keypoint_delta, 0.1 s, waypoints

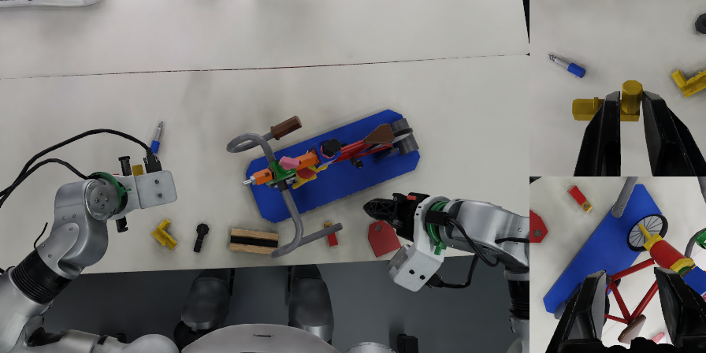R 159 649 43, -46 87 16, -82 -49 30, 33. L -206 730 88, 21 95 21, 19 17 -97, 12. Camera 862, -1 99 15, 100 1 0

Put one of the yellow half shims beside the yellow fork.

R499500501506503498498499500 L499482513552474535552477511
